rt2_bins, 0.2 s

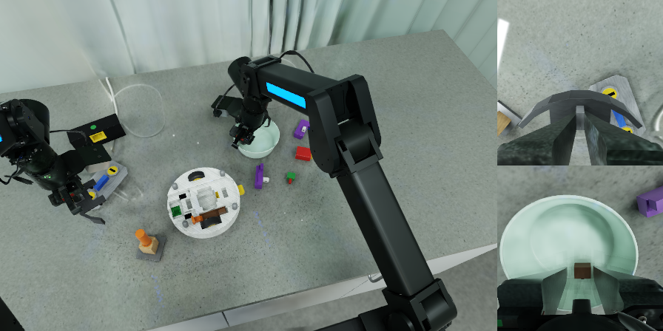R 516 -118 26, 11 13 -99, -74 67 0, 31. L 399 281 108, 0 0 -100, 93 38 0, 8. Camera 28 15 713, 50 -15 -85, -26 -96 1

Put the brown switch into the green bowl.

0 125 127 143 128 130 128 156 128 128 128 128 128 128 255
